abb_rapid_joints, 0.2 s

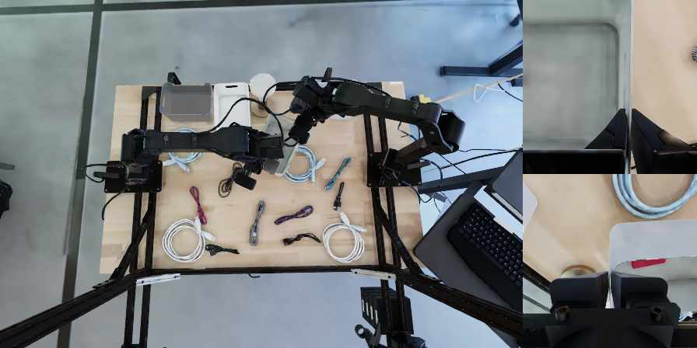R joints -24 92 75 -50 -3 4, 151 -116 152, 11 37 -92, -88 46 8, 2. L joints 2 116 107 -67 3 28, 2 13 154, -4 -24 -97, -89 45 -7, 2. Camera -164 16 924, 18 -1 -98, -2 -100 0
T_ROB_R: MoveAbsJ [-23.7,92.2,75.0,-49.8,-3.4,4.0], vmax, fine, tool0;
T_ROB_R: g_MoveTo 2.5;
T_ROB_L: MoveAbsJ [2.2,115.6,107.2,-66.7,2.9,28.3], vmax, fine, tool0;
T_ROB_L: g_MoveTo 2.2;

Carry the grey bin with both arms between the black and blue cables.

T_ROB_R: MoveAbsJ [-23.0,94.1,77.1,-50.2,-4.8,0.5], vmax, fine, tool0;
T_ROB_R: g_MoveTo 0.0;
T_ROB_L: MoveAbsJ [-0.3,115.3,106.6,-65.8,1.2,21.7], vmax, fine, tool0;
T_ROB_L: g_MoveTo 0.0;
